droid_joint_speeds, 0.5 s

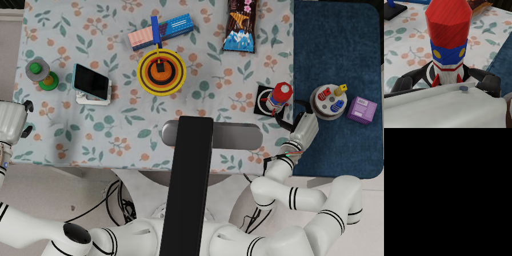R joints 30 -102 19 -105 -22 103 -1, 416 -287 79, 69 53 -49, 60 -80 -1, 62, tips -3 61 131, -2 142 138, -12 91 82, -30 90 78, -49 95 76. L joints -33 -43 32 -108 76 85 2, 325 441 184, 23 -29 -93, 96 -6 26, 37, tips 16 67 134, 18 126 141, 22 87 83, 39 88 76, 57 95 71. Camera 70 -19 1449, 20 1 -98, 5 -100 0

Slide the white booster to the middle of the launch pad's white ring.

[-0.02, 0.29, -0.20, 0.12, -0.20, -0.59, 0.18, 0.34, 0.000, 0.000, 0.000, 0.000, 0.000, 0.000, 0.000, 0.000, 0.000, 0.000, 0.000, 0.000, 0.000, 0.000, 0.000, 0.00, 0.00, 0.00, 0.00, 0.00, 0.00, 0.00, 0.60, 0.000, 0.000, 0.000, 0.000, 0.000, 0.000, 0.000, 0.000, 0.000, 0.000, 0.000, 0.000, 0.000, 0.000, 0.000]
